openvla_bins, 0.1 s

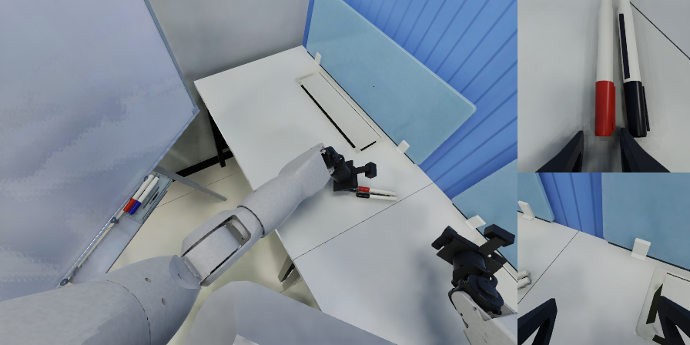R 534 173 663, 53 -36 77, 79 52 -31, 81. L 336 48 894, 67 43 60, -16 88 -45, 29. Base. Head 22 60. Camera 817, 0 -49 -87

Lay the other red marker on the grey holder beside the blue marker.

128 128 128 128 128 128 232 130 128 128 128 128 128 83 128 128 128 128 128
